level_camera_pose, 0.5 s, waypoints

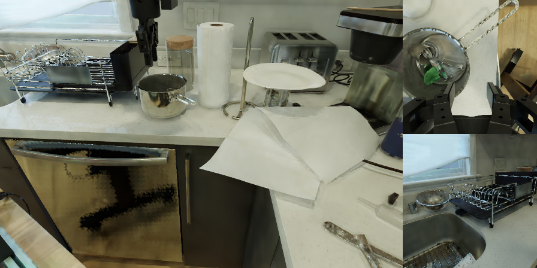R -144 209 693, 0 100 0, -9 0 -100, 42. Camera 423, 0 57 82, 100 0 0
R464552423500600500491500400042

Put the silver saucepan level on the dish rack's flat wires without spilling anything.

R464586425500600501491501400043
